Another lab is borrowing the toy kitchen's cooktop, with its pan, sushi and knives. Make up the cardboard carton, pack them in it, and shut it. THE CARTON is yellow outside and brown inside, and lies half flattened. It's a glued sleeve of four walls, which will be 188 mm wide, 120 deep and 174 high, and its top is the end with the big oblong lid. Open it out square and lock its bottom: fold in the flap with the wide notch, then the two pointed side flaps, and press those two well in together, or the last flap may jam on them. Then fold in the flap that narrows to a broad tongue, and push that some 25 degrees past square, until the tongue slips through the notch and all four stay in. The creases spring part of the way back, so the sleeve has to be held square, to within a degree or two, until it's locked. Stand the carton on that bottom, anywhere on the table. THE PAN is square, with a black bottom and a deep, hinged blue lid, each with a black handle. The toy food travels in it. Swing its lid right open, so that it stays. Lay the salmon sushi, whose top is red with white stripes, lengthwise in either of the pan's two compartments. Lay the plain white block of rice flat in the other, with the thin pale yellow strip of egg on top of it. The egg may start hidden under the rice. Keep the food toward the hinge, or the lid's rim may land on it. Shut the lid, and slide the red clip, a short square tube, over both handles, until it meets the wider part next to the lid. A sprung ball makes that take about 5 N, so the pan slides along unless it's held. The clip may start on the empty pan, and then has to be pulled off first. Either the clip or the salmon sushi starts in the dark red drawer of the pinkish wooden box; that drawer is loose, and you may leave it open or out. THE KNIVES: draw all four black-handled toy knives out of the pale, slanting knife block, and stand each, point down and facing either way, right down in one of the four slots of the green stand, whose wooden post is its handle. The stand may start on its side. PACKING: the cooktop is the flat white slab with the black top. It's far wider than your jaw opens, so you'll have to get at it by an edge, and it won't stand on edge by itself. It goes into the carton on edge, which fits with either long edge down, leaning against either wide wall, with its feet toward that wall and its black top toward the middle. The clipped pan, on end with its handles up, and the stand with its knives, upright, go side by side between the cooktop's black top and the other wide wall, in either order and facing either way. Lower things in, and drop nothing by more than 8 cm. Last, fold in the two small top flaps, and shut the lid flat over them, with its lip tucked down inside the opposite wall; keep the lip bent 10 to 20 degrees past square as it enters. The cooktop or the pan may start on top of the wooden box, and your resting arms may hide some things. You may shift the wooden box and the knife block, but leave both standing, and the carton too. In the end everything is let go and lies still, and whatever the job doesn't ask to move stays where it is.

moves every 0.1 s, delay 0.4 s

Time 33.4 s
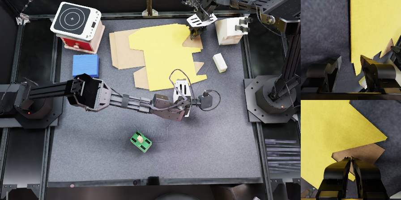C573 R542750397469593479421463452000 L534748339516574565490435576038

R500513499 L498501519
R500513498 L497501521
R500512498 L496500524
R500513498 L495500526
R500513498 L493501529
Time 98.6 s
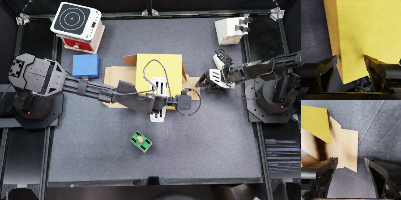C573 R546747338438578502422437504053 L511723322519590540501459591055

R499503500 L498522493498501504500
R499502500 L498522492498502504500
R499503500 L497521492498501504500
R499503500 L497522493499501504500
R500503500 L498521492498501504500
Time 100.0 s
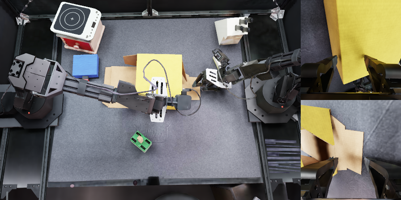C573 R544747338438579502421438504053 L511723322519590540501459591055

R486489503 L498521492499501504500
R486488503502498502500 L497522493499501504500
R486487503502498504500 L497522493499501505500
R486485503502498505500 L498521492499501504500
R487483503502499507500 L497522492499501504500
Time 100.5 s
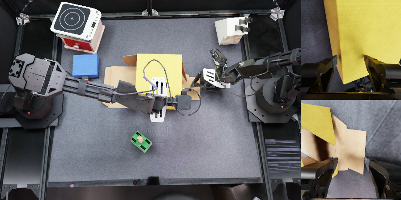C573 R542747338441581502419441504054 L511723322519590540501459591055

R488481503502500508500 L498522492498502504500
R488480503502500509500 L498521492499502504500
R488479503501500509500 L497522492499501504500
R489479503501500509500 L498521493498501504500
R490480503501500509500 L497521492498501504500
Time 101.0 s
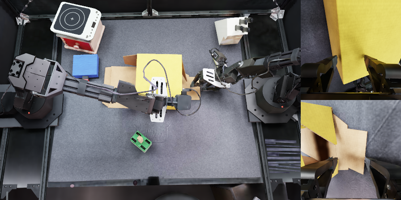C573 R542746338441581501419441503055 L511723322519590540501459591055

R491482503502500509500 L498522492498502504500
R492483503502500509500 L497522492499502505500
R493484503501500508500 L497523492499501505500
R494486502500501507500 L498522492498501504500
R495488501501500506500 L498521492498501504500
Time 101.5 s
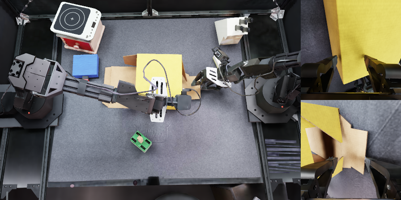C573 R542742338435576502424435503055 L511723322519590540501459591055

R495491502501500505500 L498522493499501504500
R496493502501500503500 L498522492499502504500
R496494502 L498521492498502504500
R496495502 L498521492498502504500
R496496502 L498522492498501504500
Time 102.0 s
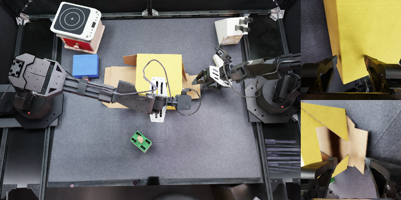C573 R542739338430571502429430503055 L511723322519590540501459591055

R496495502 L498521492498501504500
R496496501 L498522492498501504500
R496496501 L498523492498501505500
R496496502 L498521492499502504500
R496496502 L497522492499501505500
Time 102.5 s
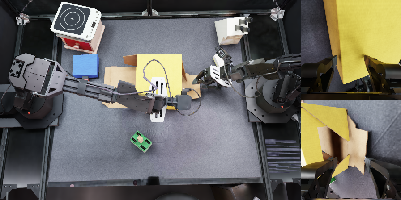C573 R542738338429570502430429503055 L511723322519590540501459591055

R496496502 L497522492499501504500
R496496502 L498522492498501504500
R496496502 L498522493499501504500
R496496502 L498521492499502504500
R496497501 L498521492499502504500
R497497501 L498523492499502505500
R497497502 L498522492498501504500
R502498501 L498522492499501504500
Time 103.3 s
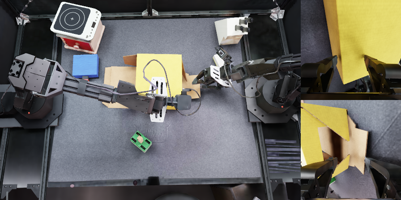C573 R542738338429570502430429503055 L511723322519590540501459591055

R506499501 L498522492499501504500
R511499500 L498522493499502504500
R515502499500500499500 L498522492498502504500
R519504498 L497522493499501505500
R519504497 L498521492498501504500
R517506498504496498489 L498522492498501504500
R516510497508491497489 L498522492499501504500
